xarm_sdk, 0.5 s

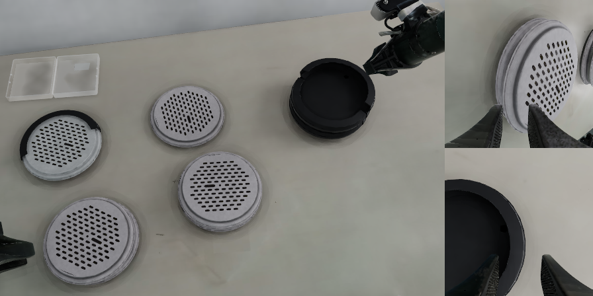R 486 -402 121, 43 21 -88, 37 -93 -3, 36. L 243 252 66, 17 -68 -71, 18 -69 70, 23. Camera 7 -28 709, 50 -8 -86, -16 -99 0
right.set_servo_cartesian([486.5, -401.8, 120.9, -177.8, -28.6, 20.9])
right.set_gripper_position(308)
left.set_servo_cartesian([242.7, 251.7, 66.1, 135.6, 0.2, 14.5])
left.set_gripper_position(193)

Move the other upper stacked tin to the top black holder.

right.set_servo_cartesian([498.3, -396.4, 93.4, -177.9, -28.6, 20.0])
right.set_gripper_position(315)
left.set_servo_cartesian([254.0, 218.9, 43.9, 135.4, -0.3, 14.5])
left.set_gripper_position(234)
